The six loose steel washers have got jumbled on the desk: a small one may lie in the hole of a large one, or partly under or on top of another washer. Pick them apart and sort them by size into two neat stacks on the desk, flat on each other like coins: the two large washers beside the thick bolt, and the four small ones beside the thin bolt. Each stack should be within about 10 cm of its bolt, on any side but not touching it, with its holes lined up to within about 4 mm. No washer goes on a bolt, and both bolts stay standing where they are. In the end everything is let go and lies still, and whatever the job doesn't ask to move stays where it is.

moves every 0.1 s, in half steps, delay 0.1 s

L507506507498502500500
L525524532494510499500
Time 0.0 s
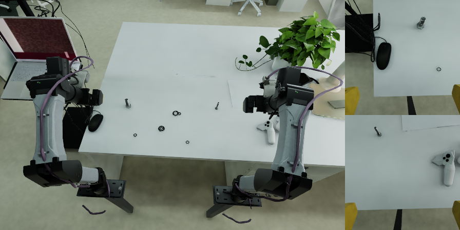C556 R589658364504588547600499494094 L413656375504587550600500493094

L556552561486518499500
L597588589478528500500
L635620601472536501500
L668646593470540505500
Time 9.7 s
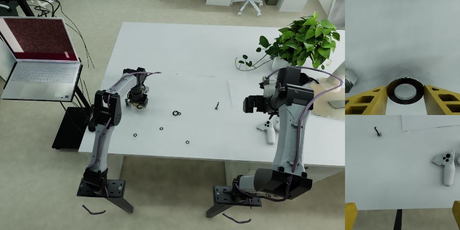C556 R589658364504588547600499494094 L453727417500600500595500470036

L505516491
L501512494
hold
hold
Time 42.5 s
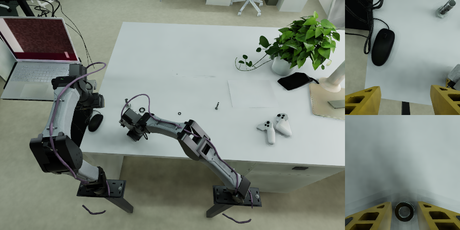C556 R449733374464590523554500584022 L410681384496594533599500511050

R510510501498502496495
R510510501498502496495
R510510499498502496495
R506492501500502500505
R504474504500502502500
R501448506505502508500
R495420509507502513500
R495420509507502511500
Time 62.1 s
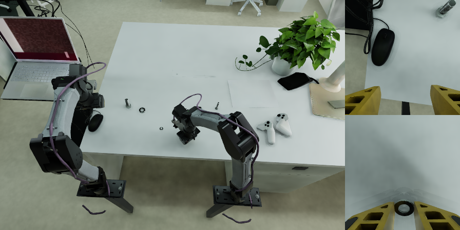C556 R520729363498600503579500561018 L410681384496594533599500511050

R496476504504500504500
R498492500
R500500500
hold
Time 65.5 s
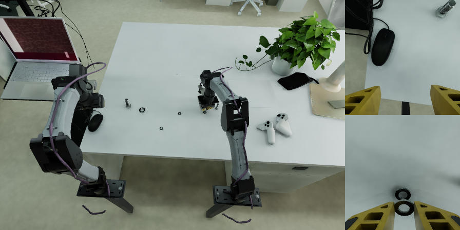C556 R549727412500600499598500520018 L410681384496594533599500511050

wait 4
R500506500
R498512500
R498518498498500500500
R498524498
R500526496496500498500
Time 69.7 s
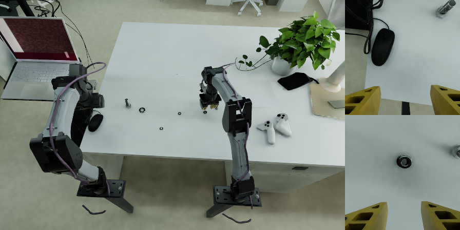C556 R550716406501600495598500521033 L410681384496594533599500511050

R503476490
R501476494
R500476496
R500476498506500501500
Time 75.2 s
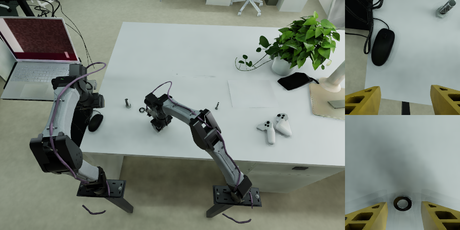C556 R485731384493600507571500570033 L410681384496594533599500511050

R503524494
R505524491495500494500
R505524491495500494500
R505522491495500494500
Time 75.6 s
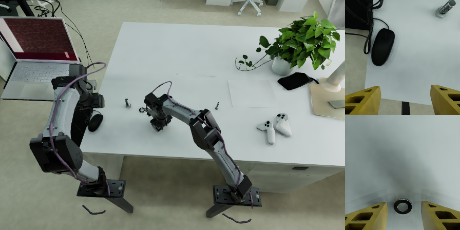C556 R485732384493599507571500570033 L410681384496594533599500511050

R503518494
R503512494
R503510494
R503510494
R503510494
R503510494
R504510496
R504510496
R502510496
R502510496
R502510496
R502510496
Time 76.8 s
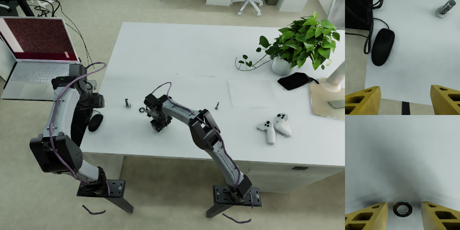C556 R485733384494600507571500570033 L410681384496594533599500511050

R502510496
R502510496
R502510496498502498480
R502510496498500498480
R504510498498502498489
R508510499498502498495
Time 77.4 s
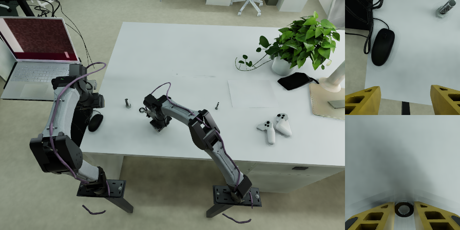C556 R484733383494600507571500570018 L410681384496594533599500511050

R508508501498502498495
R508510499498500498495
R504492502502500502505
R503474506504500504500
R497446510509500509500
R493420513513500513500
R493420513513500513500
R493422513513500513500
R493422515513500513500
R493422515513500513500
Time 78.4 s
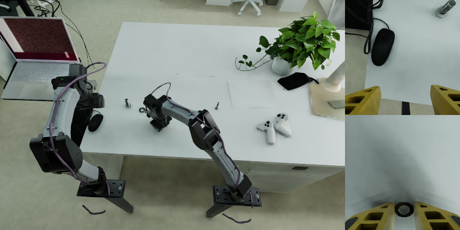C556 R485733383494600506571500570018 L410681384496594533599500511050

R493422515513502513500
R493422515513502513500
R492422517514500515500
R490430517513500513500
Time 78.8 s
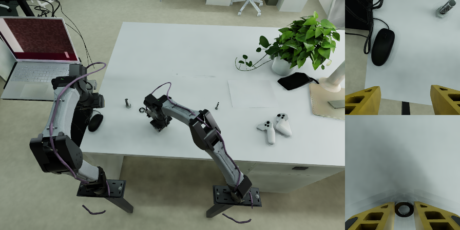C556 R485731383493600507571500570018 L410681384496594533599500511050

R491448513509500511500
R493476509507500505500
R497496506
R496504504
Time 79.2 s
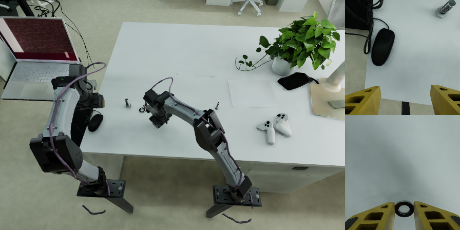C556 R484723384489599512571500570018 L410681384496594533599500511050

R498504504
R496504502
R498504502
R498504500
R500504500
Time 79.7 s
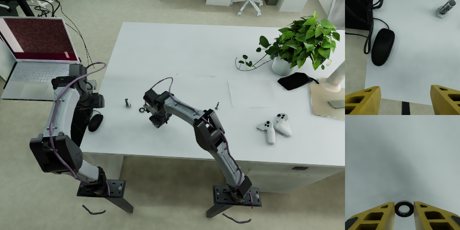C556 R483723385488598512571500570018 L410681384496594533599500511050

R500506500
R500506500
R500506500
R500504500
R517506512498504498500
R561506546498516498500
R625506586496534496500
R699508620494552497500
R752506627493562495500
R770500605494564497500
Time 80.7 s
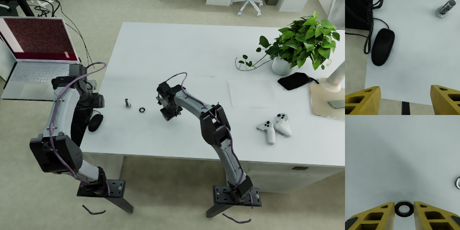C556 R503725399492599512583500555018 L410681384496594533599500511050

R749484573498556498500
R699474542500544500500
R629470521504528502500
R553474505504510502500
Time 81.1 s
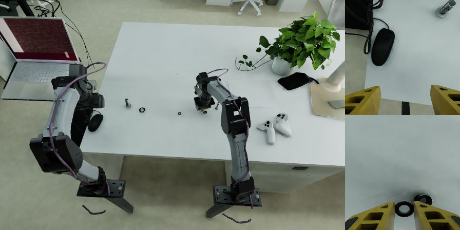C556 R543727412498600510597500524018 L410681384496594533599500511050

R508480495
R491482493
R493482493
R495480494
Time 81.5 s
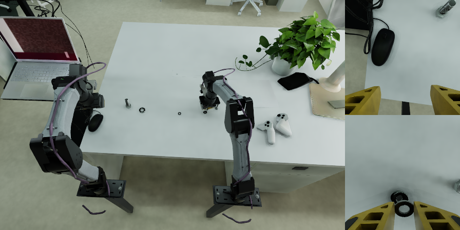C556 R550727413498599510598500519018 L410681384496594533599500511050

R498478496
R498480496
R498486496
R498498496
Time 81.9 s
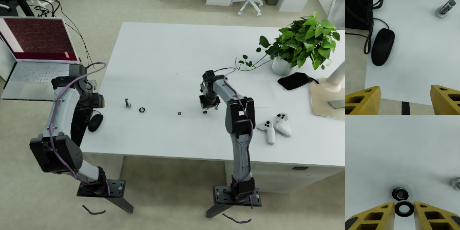C556 R550724413498599512598500520018 L410681384496594533599500511050

R498506496
R500506496
R500506496
R500506496
R500506496
R502506498
R500506498
R502506498
R500506500
R500516498496500498500
R500526498
R498532498494500499500
R498538498494500499500
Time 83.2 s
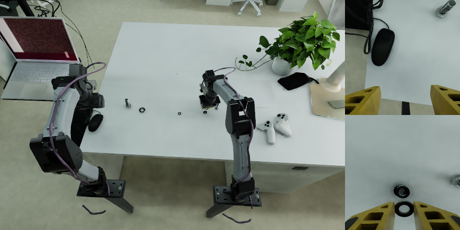C556 R550724412498599512598500520018 L410681384496594533599500511050

R498540500492500499500
R498542500492500499500
R496540500494500499500
R496536502
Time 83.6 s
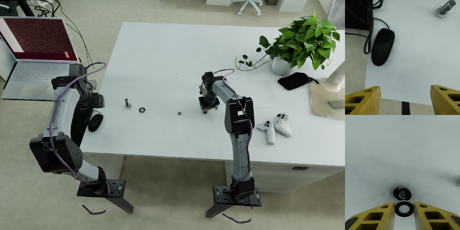C556 R550727411498600509598500520018 L410681384496594533599500511050

R496526504
R498524504
R500524502
R500524502
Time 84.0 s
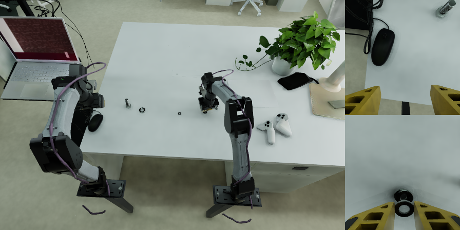C556 R549728411498600509598500521018 L410681384496594533599500511050

R500524502
R500522500
R500514500
R500504502
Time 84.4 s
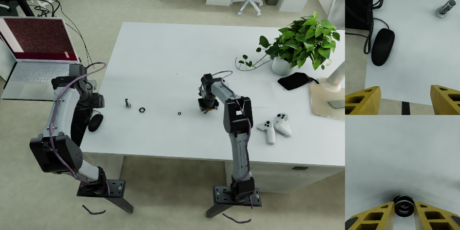C556 R549730411498600507598500521018 L410681384496594533599500511050

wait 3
R500500500498500498500
R500504498
hold
hold
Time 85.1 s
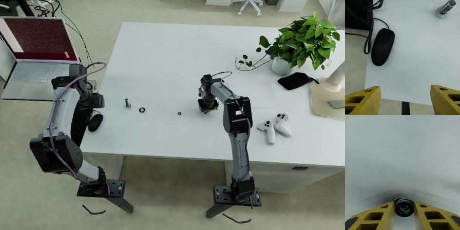C556 R549732411499600507598500521018 L410681384496594533599500511050

R500498500498500498514
R500498500498500500506
hold
R500494500
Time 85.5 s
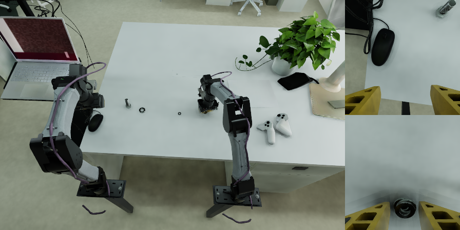C556 R549732411499600506598500521026 L410681384496594533599500511050

R500494502
R500494504
hold
R502484500
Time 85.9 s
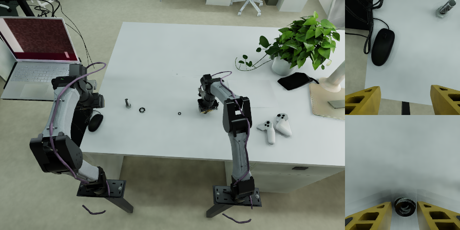C556 R549732411499600506598500521025 L410681384496594533599500511050

R502472500
R500456500502502500509
R500448500502502500509
R502458498502502500506
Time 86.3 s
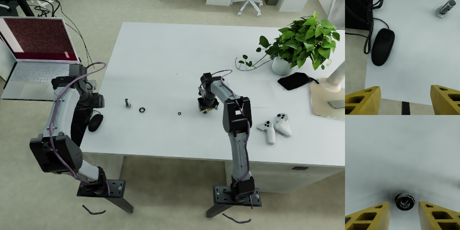C556 R549729411499600506598500521030 L410681384496594533599500511050

R502466498
R502476496
R500476500
R500476502
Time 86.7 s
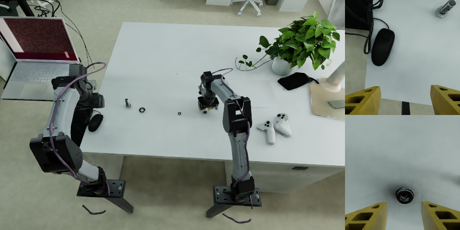C556 R549727411499600504598500521033 L410681384496594533599500511050

R500476504
R500478504
R498478504
R498478504
R500484502
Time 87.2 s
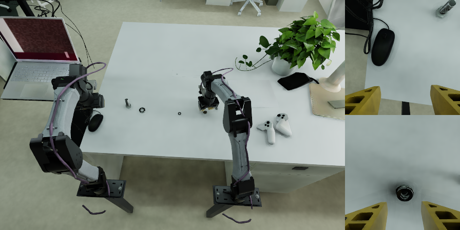C556 R549726411499600505598500520033 L410681384496594533599500511050

R500494500
hold
R500506498
R500506498
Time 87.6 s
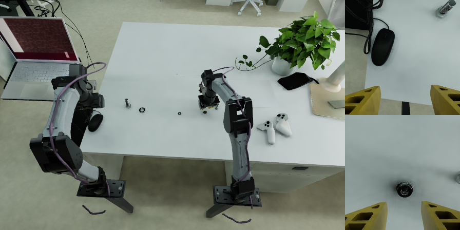C556 R549724411498600507598500520033 L410681384496594533599500511050

R500506498
R500506500
R500504500
R500504500
R500504500
R500504500
R456508502502488500500
R354518503512466503500
R256526493523446508500
R292532493519454508500
R336540489515464507500
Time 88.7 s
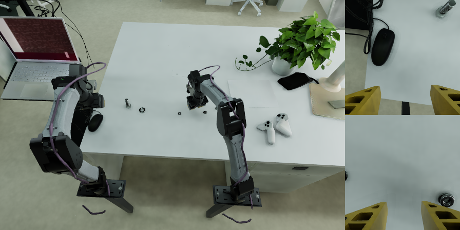C556 R526723410495599513593499538033 L410681384496594533599500511050

R438536506506488503500
R495528527
R506522523
R506522519
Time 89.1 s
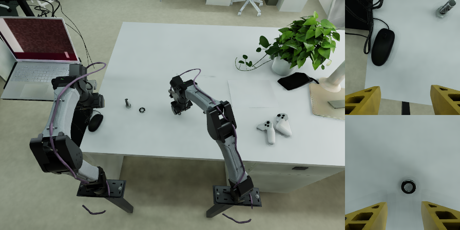C556 R511725407490598516588501548033 L410681384496594533599500511050

R503524514
R503524514
R505522512
R505516508
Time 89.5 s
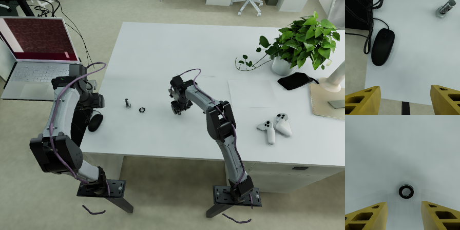C556 R511726408490598516588501548033 L410681384496594533599500511050

R502504504
hold
hold
hold
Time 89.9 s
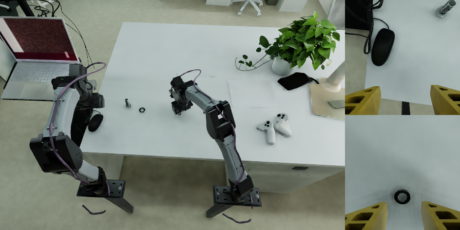C556 R512728409491598517588500547033 L410681384496594533599500511050

hold
R498508498
R498518496498498500500
R498524496496498498500
R497532492494500497500
R497536490494500497500
R497532490494500497500
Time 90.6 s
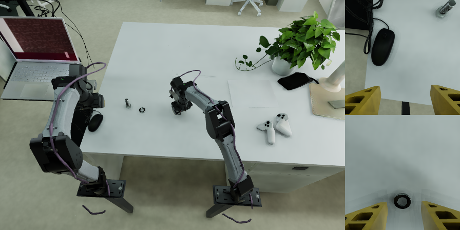C556 R512730409491598516588500547033 L410681384496594533599500511050

R497524492
R497524494
R497520494
R499518492
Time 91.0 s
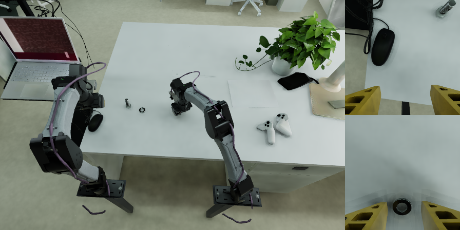C556 R512732410492598516588500547033 L410681384496594533599500511050

R501518490
R501516490
R501516490
R501516488494500499500
